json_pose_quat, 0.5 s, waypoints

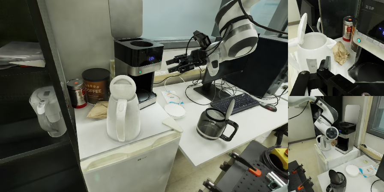R 579 43 426, 58 72 -38, 78 -63 0, 88. Camera 159 496 658, 65 -52 -55, -59 -81 7
{"arm": {"position": [0.579, 0.043, 0.426], "rotation": [0.240, -0.749, -0.358, -0.503], "gripper": 0.088}}

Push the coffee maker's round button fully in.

{"done": true}
